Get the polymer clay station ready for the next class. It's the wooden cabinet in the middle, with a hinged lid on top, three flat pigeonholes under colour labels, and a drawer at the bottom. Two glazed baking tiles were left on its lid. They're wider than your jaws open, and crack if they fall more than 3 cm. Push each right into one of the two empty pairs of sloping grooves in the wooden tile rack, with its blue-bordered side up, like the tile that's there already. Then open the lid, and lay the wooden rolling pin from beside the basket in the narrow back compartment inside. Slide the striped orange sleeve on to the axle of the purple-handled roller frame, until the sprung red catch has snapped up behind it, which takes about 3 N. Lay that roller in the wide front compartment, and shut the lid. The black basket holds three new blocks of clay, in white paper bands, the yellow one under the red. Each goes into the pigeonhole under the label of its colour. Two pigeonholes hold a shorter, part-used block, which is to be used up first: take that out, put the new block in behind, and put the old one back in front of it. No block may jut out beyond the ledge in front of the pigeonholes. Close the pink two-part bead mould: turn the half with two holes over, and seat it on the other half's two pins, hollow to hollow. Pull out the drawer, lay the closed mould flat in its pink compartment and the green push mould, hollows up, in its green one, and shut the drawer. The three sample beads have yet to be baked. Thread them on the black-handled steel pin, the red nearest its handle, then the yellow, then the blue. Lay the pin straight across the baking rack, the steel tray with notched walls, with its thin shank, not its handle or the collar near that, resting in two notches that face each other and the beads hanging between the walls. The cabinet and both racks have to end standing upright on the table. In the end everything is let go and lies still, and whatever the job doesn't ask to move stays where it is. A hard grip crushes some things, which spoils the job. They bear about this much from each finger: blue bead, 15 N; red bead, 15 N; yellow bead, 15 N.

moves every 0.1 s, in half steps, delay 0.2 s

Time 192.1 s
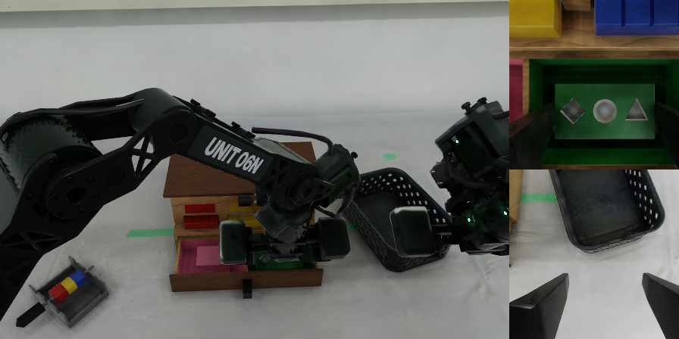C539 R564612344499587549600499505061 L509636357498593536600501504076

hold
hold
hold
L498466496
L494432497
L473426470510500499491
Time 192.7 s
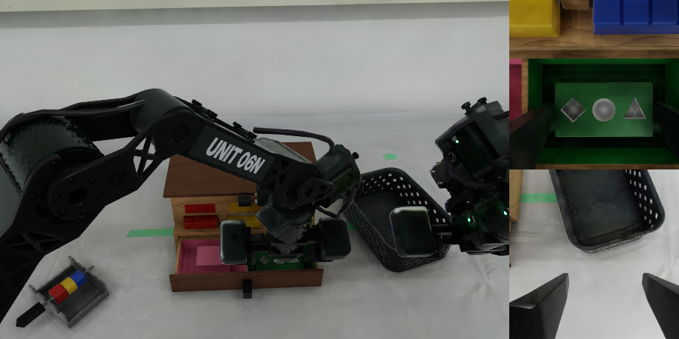C539 R564612344499587549600499505061 L510636357498594535600501504080

L447438441520500500491
L432474422540500501474
L431498416552498500478
L463546445554498503468
L494580479552498502479
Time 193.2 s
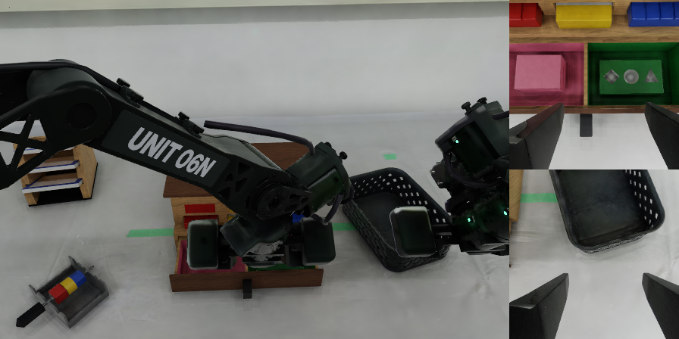C539 R564612344499587549600499505061 L497623343497582557600501503053

L505568514530498501488
L501542532512500501500
L500514552
L497504558
L500496564
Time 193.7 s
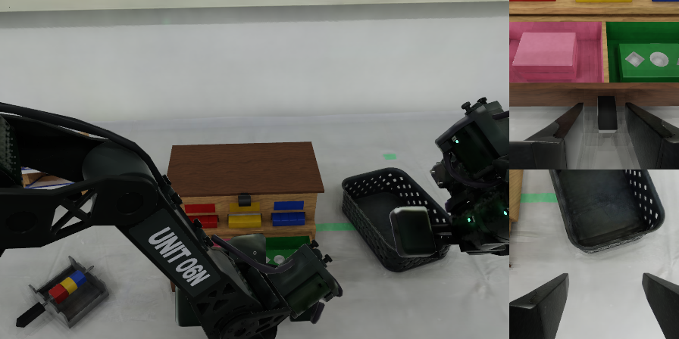C539 R564612344499587549600499505061 L496636346496566575600501504032

L496498564
L499498560
L497498558
L498498542
L500498528
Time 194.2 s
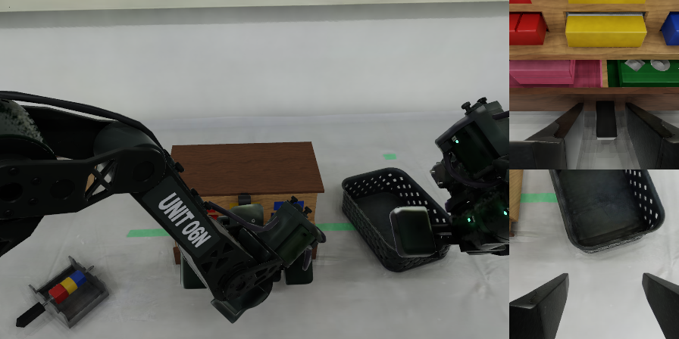C539 R564612344499587549600499505061 L496636360497567574600501504032

L503498514
L499500510
L499498506
hold
L502496502
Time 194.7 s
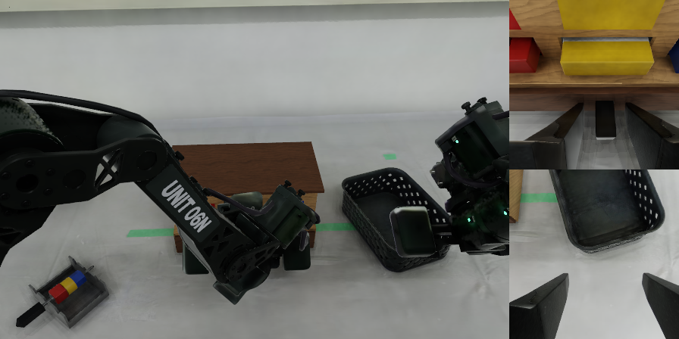C539 R564612344499587549600499505061 L496636365497567574600501504032

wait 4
L502480478
L502460454
L503452442
L499458442
L498466454
L499472464
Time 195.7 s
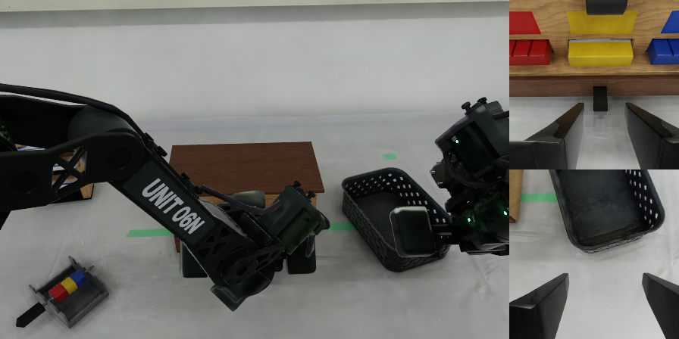C539 R564612344499587549600499505061 L496628357497567575600501503032

L498484474
L498490482
L499496490
hold
hold
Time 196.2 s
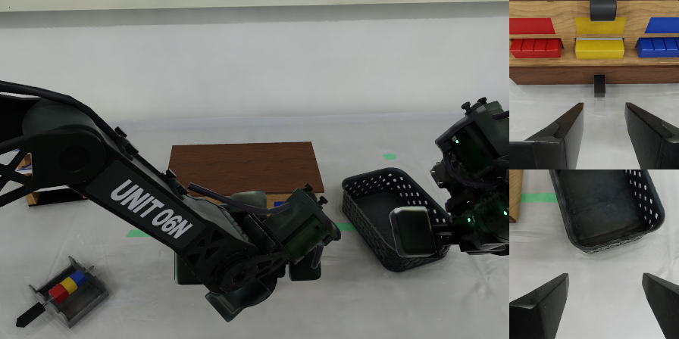C539 R564612344499587549600499505061 L496623350497566575600501503032

hold
hold
hold
hold
hold
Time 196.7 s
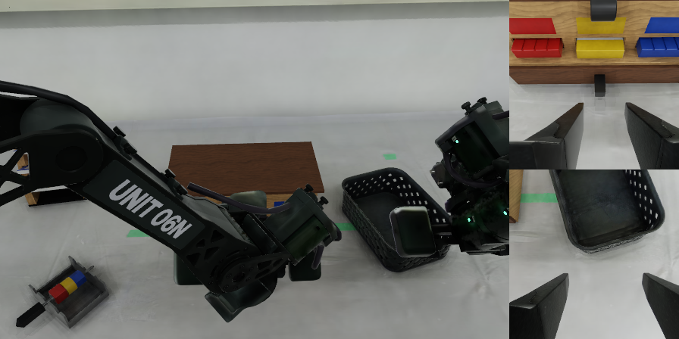C539 R564612344499587549600499505061 L496623350497566575600501503032

hold
hold
hold
hold
hold
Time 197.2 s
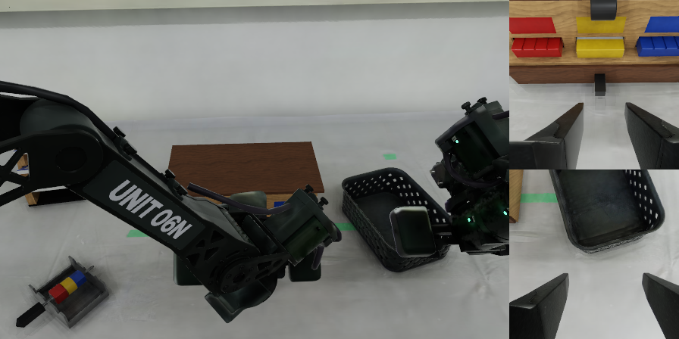C539 R564612344499587549600499505061 L496623350497567575600501503032

hold
hold
hold
hold
hold
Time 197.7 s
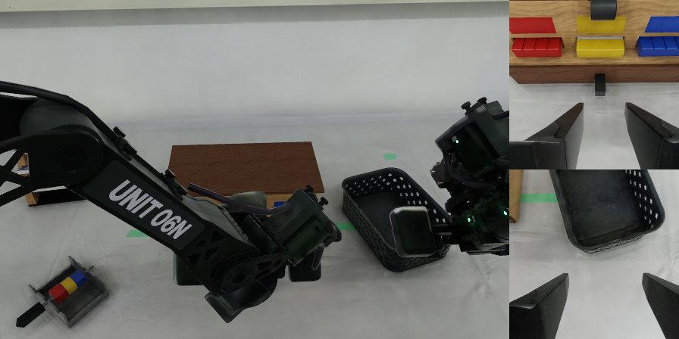C539 R564612344499587549600499505061 L496623350497567575600501503032

done
